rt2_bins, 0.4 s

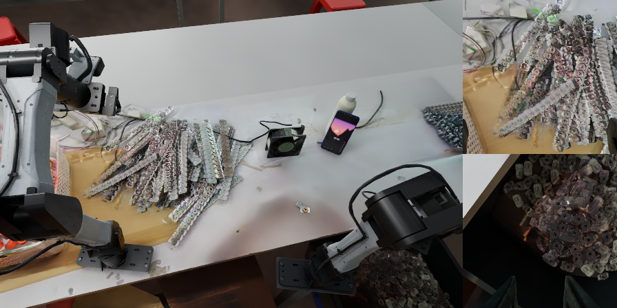R 120 -532 12, 11 -8 -99, -49 -87 1, 35. L 280 321 323, 49 0 -87, 0 -100 0, 98. Camera -192 -39 842, 57 3 -82, 8 -100 3

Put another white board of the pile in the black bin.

0 140 166 139 127 132 186 168 128 128 128 128 128 128 0
